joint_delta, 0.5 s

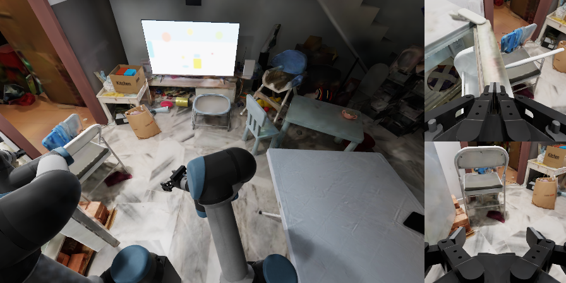R joints -154 -46 124 -226 -61 -17, 437 247 782, 44 76 -47, 87 -50 0, 85. L joints -130 -80 108 -167 -91 0, 322 851 1037, 48 57 -66, 77 -64 1, 1. Camera -115 -9 1678, 69 2 -72, 5 -100 3

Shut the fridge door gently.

R500500500500500500501 L549515483507465533499
